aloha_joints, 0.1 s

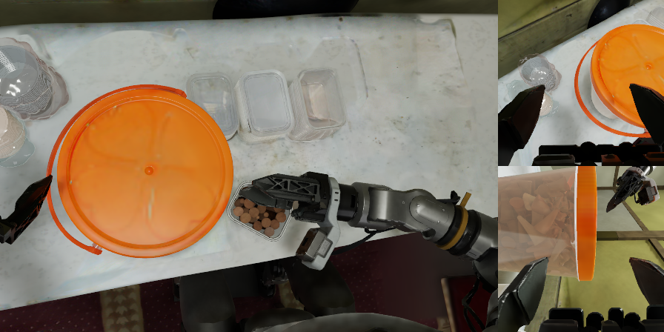R joints -40 -44 59 -15 -43 -20 -8, 213 80 197, 17 98 -1, 1 1 100, 81. L joints 21 83 63 5 -31 53 -81, 232 346 279, 69 -38 -62, -47 -88 2, 82. Camera 153 199 704, 17 -21 -96, -4 -98 21
[0.367, 1.452, 1.092, 0.081, -0.547, 0.922, -1.420, 1.00, -0.693, -0.766, 1.037, -0.264, -0.752, -0.349, -0.147, 0.99]

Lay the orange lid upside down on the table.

[0.367, 1.452, 1.092, 0.081, -0.547, 0.922, -1.420, 1.00, -0.696, -0.756, 1.037, -0.260, -0.752, -0.345, -0.142, 0.93]
